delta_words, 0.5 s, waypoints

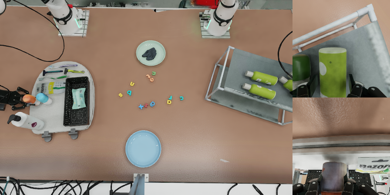R -648 970 310, 87 49 -1, 2 -1 100, 38. L 762 819 330, 1 100 2, -69 2 -73, 62. Camera 1035, 1 95 33, 100 -1 0

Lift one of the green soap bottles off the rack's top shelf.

R right 1 down 3 near 2 tipaway 0 open 20 L left 2 down 1 tipleft 1 close 55
